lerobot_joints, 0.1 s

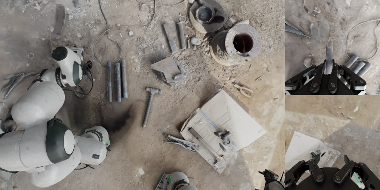R joints -46 -21 0 -149 0 127 28, 277 -595 248, 0 0 -100, -97 -25 0, 89. L joints 16 0 21 -151 0 150 -30, 338 562 120, 0 -1 -100, 92 -39 0, 27. Camera 303 144 1172, 8 3 -100, 49 -87 1
{"right_j1.pos": -46.4, "right_j2.pos": -21.4, "right_j3.pos": -0.2, "right_j4.pos": -149.3, "right_j5.pos": 0.3, "right_j6.pos": 127.3, "right_j7.pos": 27.9, "right_grip.pos": 100, "left_j1.pos": 16.3, "left_j2.pos": -0.4, "left_j3.pos": 21.0, "left_j4.pos": -151.2, "left_j5.pos": -0.1, "left_j6.pos": 150.3, "left_j7.pos": -30.2, "left_grip.pos": 31}

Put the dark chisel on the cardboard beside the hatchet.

{"right_j1.pos": -46.4, "right_j2.pos": -21.4, "right_j3.pos": -0.2, "right_j4.pos": -149.3, "right_j5.pos": 0.3, "right_j6.pos": 127.3, "right_j7.pos": 27.9, "right_grip.pos": 100, "left_j1.pos": 13.5, "left_j2.pos": -5.9, "left_j3.pos": 17.3, "left_j4.pos": -156.9, "left_j5.pos": 3.0, "left_j6.pos": 150.8, "left_j7.pos": -40.5, "left_grip.pos": 0}
